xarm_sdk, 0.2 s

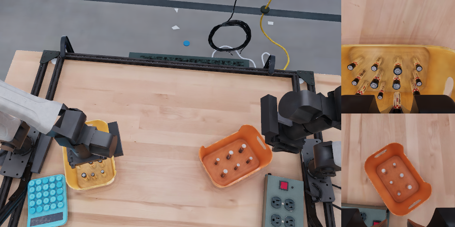R 6 -280 194, 1 46 -89, 100 -3 0, 32. L -50 267 75, 2 -1 -100, -95 -31 -2, 11. Camera -307 -7 967, 44 1 -90, 7 -100 2
right.set_servo_cartesian([6.3, -279.8, 194.2, -179.9, -27.1, 88.1])
right.set_gripper_position(373)
left.set_servo_cartesian([-49.5, 266.8, 75.3, -178.9, -0.9, -72.1])
left.set_gripper_position(127)

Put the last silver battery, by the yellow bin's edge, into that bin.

right.set_servo_cartesian([6.3, -280.0, 194.2, -179.9, -27.1, 88.2])
right.set_gripper_position(369)
left.set_servo_cartesian([-49.3, 260.5, 64.3, -179.7, -3.4, -72.0])
left.set_gripper_position(0)
